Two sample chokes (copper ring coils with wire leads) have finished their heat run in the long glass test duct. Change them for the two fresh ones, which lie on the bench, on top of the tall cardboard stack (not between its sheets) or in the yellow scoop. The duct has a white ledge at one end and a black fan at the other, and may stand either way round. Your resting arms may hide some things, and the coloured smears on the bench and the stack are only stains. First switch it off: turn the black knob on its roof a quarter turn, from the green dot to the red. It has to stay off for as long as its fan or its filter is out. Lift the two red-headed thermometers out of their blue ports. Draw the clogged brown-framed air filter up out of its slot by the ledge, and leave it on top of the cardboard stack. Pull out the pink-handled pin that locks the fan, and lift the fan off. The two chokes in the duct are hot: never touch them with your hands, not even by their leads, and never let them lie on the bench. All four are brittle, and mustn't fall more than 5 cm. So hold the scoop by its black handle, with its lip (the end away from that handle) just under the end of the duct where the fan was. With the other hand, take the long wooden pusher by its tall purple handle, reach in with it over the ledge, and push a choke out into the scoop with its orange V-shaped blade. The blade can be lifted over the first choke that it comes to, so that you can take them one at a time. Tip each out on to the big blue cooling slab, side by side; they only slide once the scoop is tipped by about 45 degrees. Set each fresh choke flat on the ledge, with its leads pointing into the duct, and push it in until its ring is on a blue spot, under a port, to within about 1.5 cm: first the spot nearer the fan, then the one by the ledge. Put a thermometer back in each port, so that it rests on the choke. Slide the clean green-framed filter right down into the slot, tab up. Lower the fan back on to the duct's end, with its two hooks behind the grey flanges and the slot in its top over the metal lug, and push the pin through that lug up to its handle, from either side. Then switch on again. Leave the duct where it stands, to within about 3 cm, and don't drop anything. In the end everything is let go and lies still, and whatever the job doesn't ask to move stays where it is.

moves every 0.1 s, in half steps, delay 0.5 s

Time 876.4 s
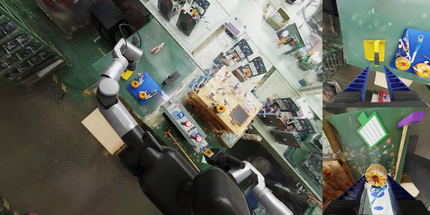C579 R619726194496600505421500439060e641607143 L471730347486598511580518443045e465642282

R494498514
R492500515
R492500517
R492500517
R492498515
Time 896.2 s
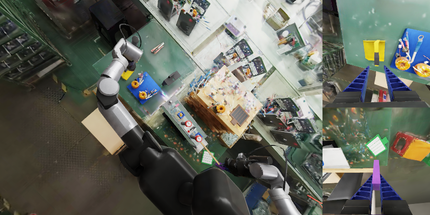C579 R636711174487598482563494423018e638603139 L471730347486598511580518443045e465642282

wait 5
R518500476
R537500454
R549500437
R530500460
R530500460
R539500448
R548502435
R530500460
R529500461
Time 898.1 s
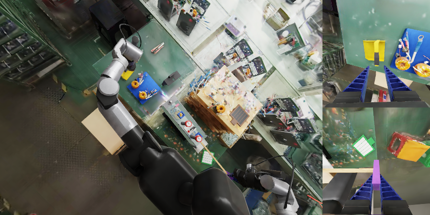C579 R651710157487598483564495423018e637607124 L471730347486598511580518443045e465642282

R546502433
R527502457
R525502456
R534500445
R543502432
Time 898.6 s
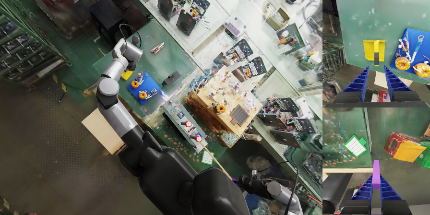C579 R660710146487598484564496423018e636609118 L471730347486598511580518443045e465642282

R525502456
R498506449
R478512436501500502490
R469516428
R462516440501500504490
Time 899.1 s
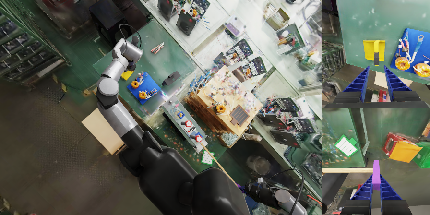C579 R670710134487598484564496423018e635612114 L471730347486598511580518443045e465642282

R453518444
R448520448503500503490
R467512470
R461520488
R446530494501500502490
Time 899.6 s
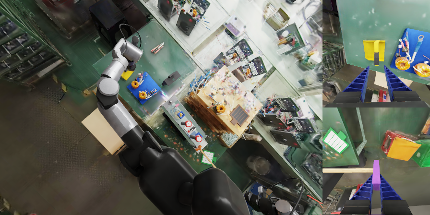C579 R668713120487598484563496423018e631616104 L471730347486598511580518443045e465642282

R431538492
R442536514
R448534535
R449534541
R467524522
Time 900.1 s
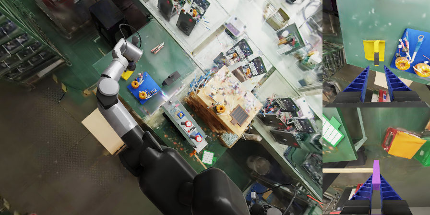C579 R658717112485598486563498423018e622623092 L471730347486598511580518443045e465642282

R467524524
R462530535
R452532543
R467522524
R469522521
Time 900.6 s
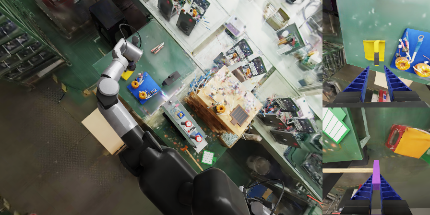C579 R645726118485598487563499422018e620625091 L471730347486598511580518443045e465642282

R462530534
R451532541499500504490
R466520518
R467522517e533480574
R461530532e539486597
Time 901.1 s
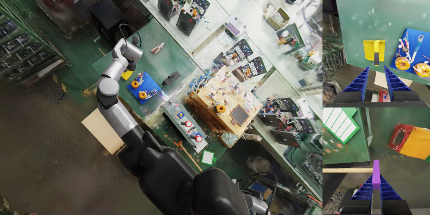C579 R637732128485598487563500422018e627620098 L471730347486598511580518443045e465642282

R455530533
R468522519
R478522517
R481524514
R483522513
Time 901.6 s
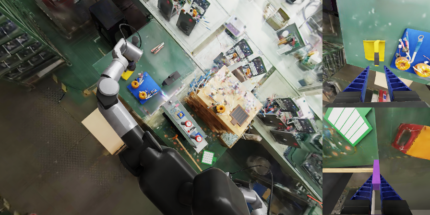C579 R628739138484598488562501421018e637614116 L471730347486598511580518443045e465642282

R488518508
R495510504
R498510501
R499512502
R498514501
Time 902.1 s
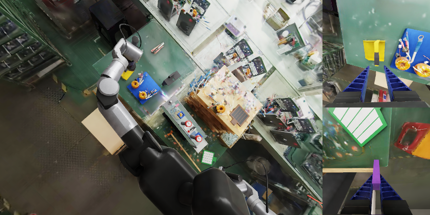C579 R621745145483598487562501422018e643615132 L471730347486598511580518443045e465642282

R500514500
R500512500
R499512502
R500508500
R501504498
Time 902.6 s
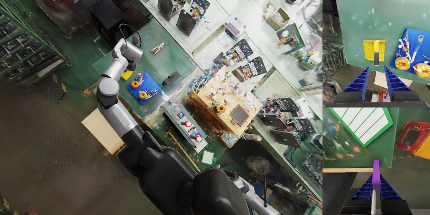C579 R619748146483598487562501422018e644618137 L471730347486598511580518443045e465642282

R503502495
R503502495
R503502495
R503500495
R501500498
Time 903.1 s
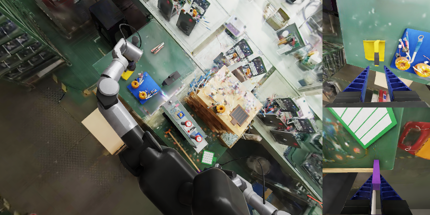C579 R619751147483598487562501422018e645620140 L471730347486598511580518443045e465642282

R501500496
R501500496
R501500496
R503500495
R503500495
R501500498
R503500497
R503500497
R503500497
R503500497
R503502497
R503502495
R501500496
hold
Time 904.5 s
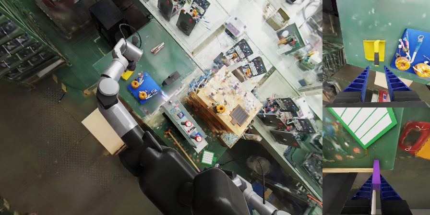C579 R619751147483598487562501422018e645620140 L471730347486598511580518443045e465642282

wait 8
R500500500500500500528
R500500500500500500528
R500500500500500500521
hold
hold
hold
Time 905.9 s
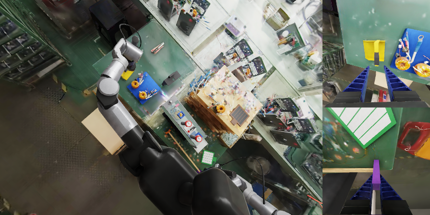C579 R619751147483598487563500422021e645620140 L471730347486598511580518443045e465642282

hold
R508458506
R516414512
R516418543507512496500
R511440568512522492500
R506464575514526492500
R503480576517528493500
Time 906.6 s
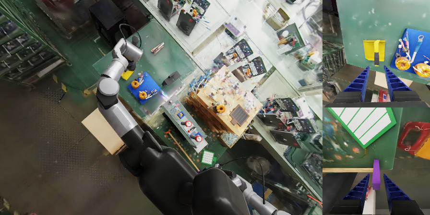C579 R619749147483598487563500422044e644619139 L471730347486598511580518443045e465642282

R500490554513518494500
R500490554513518494500
R500488568515526494500
R500490554511518495500
R500490552511516495500
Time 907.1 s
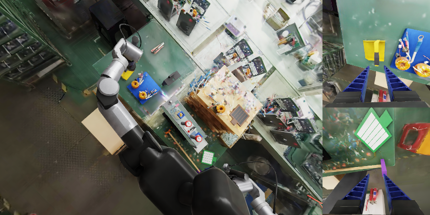C579 R622734159486599496548504413044e640609130 L471730347486598511580518443045e465642282

R499486565515524494500
R499486554512516497500
R497482551510518497500
R503476563512526497500
R499478554512518497500
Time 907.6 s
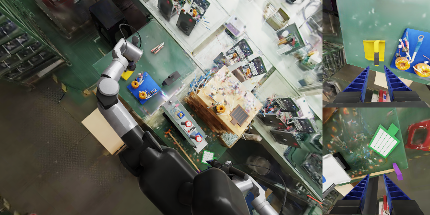C579 R622732173492599509530511405044e639607131 L471730347486598511580518443045e465642282

R500470560512520499500
R500458573513530501500
R504440582513534501500
R503432578511532503500
R506426579512532505500
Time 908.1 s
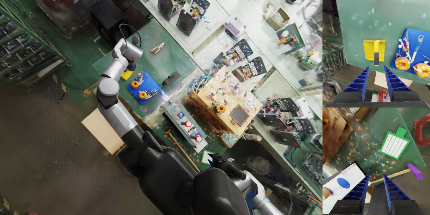C579 R623727188499598520509520403044e639605134 L471730347486598511580518443045e465642282

R508422581512534505500
R508420581512534507500
R507420583512534507500
R508422587511532511506
R507424592511528516506
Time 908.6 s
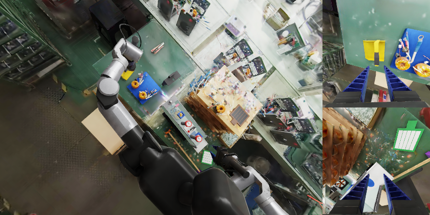C579 R623714205504596529480529407044e637601137 L471730347486598511580518443045e465642282

R510428595508526523512
R507432598506524528509
R508438597504520530515
R508444595505516534511
R509454583505514532517
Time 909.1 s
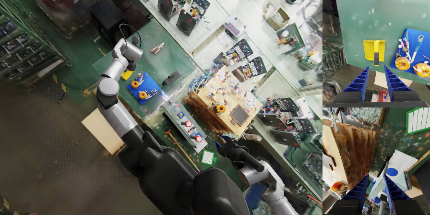C579 R624695225505593536448533421047e633595142 L471730347486598511580518443045e465642282

R507462571503512526512
R504468559503508520506
R504480538503504512500
R502484531503504510511
R500484531501504512511
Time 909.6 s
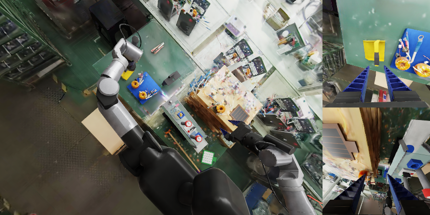C579 R625679248487591540427518434069e634598154 L471730347486598511580518443045e465642282

R500484529501504512506
R501486525501504510500
R500490521502502506500
R499492517502502506500
R498492515
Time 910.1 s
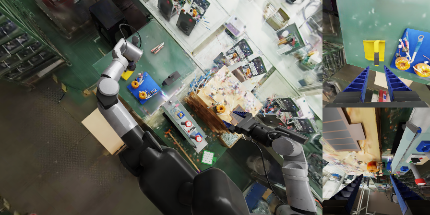C579 R626673260476587542421508439085e635603163 L471730347486598511580518443045e465642282

R498492515501500504500
R498492515502500506500
R499494513502502506500
R498496509
R495498505
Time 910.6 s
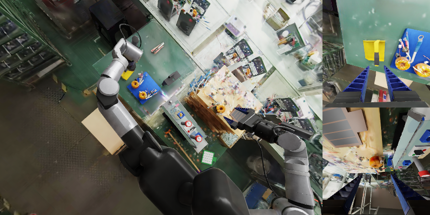C579 R627670264471585544419503442088e635605167 L471730347486598511580518443045e465642282

R495500504
R497500503
hold
hold
hold
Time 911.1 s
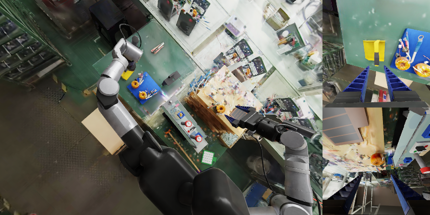C579 R627669267469584544418500442088e635606169 L471730347486598511580518443045e465642282

hold
R497530505
R495556505
R493566498
R497538497
R494530502
R494530508
R491534507
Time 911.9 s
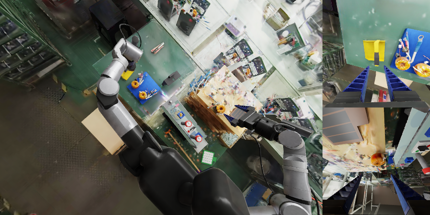C579 R627672268469583546418501443088e635607170 L471730347486598511580518443045e465642282

R497522503
R497518503
R497518505
R495518505
R499514504
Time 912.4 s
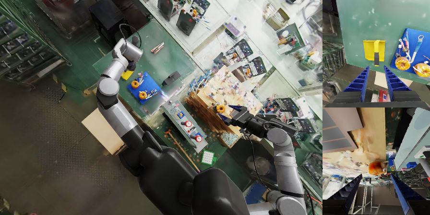C579 R625681269469584545418500442088e636611172 L471730347486598511580518443045e465642282

R499514504
R499516504e505516503
R501514502e506514500
R496504501501502502460
R498500501500502500460
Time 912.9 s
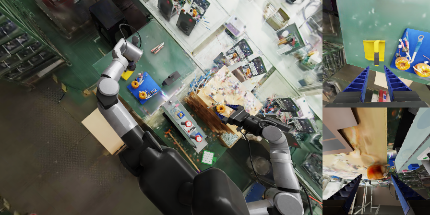C579 R623685271468584545418500442088e636613173 L471730347486598511580518443045e465642282

R499500498500500500466
R504500499499500498483
R504500499500500500483
R504500499500500500483
R504500499
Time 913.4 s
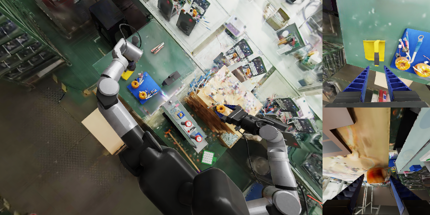C579 R623687272469584545418500443067e636615174 L471730347486598511580518443045e465642282

R504500499
hold
hold
R503466489499502498490
R503434481
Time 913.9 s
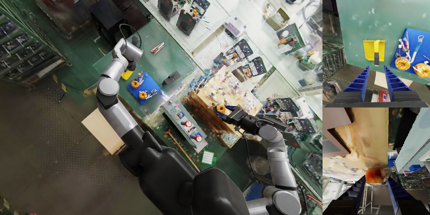C579 R623688272468584545418500443059e636615173 L471730347486598511580518443045e465642282

R503444460502506499490
R500480440502510499490
R502502425499510498490
R495498452
R497498453502504499490
R500498440502508499490
R502500427499510498490
R495498454500506500490
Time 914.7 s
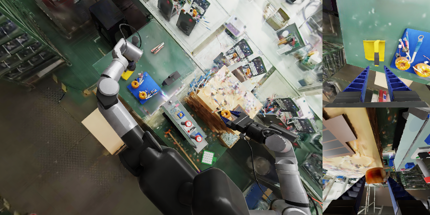C579 R625680261473584546415501448059e638607162 L471730347486598511580518443045e465642282

R498498455502506499490
R502500441502508499490
R500502427502510499490
R497500453502506499490
R498504455502504501490
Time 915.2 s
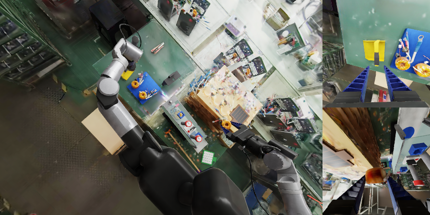C579 R625680246477585548412502453059e638603146 L471730347486598511580518443045e465642282

R503510443502506501490
R503514431502508501490
R498506455
R500514456503502503490
R504522447505502505490
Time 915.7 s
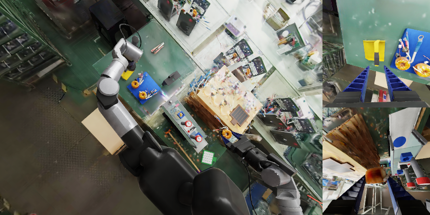C579 R626681232480584550409503459059e637603130 L471730347486598511580518443045e465642282

R506532434505504505490
R501520458
R501522460504502505490
R504530449506500507490
R508540438507504509490
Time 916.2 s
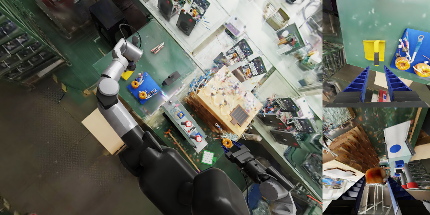C579 R628685218482583553407504462059e634608115 L471730347486598511580518443045e465642282

R506526461504504505490
R504528463504502505490
R502536456
R505548445502504506490
R501530466502504506490
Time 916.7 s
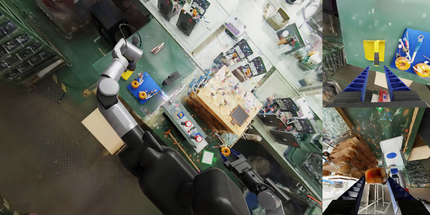C579 R630692204479580557407502463059e629616102 L471730347486598511580518443045e465642282

R496540478499504502490
R489556482496502499490
R480566479492502500490
R484544488
R484534494496500499490
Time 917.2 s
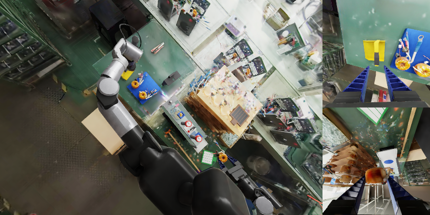C579 R631701193477578559407500464059e624620095 L471730347486598511580518443045e465642282

R485534500495502497490
R482534501494500500490
R484526500
R488520501498500501490
R492518500498502499490
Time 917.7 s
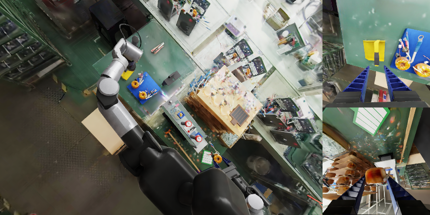C579 R630714188480580556406500466059e625620096 L471730347486598511580518443045e465642282

R490514501
R490512501498500501490
R490512501
R492512502498500501490
R492510502
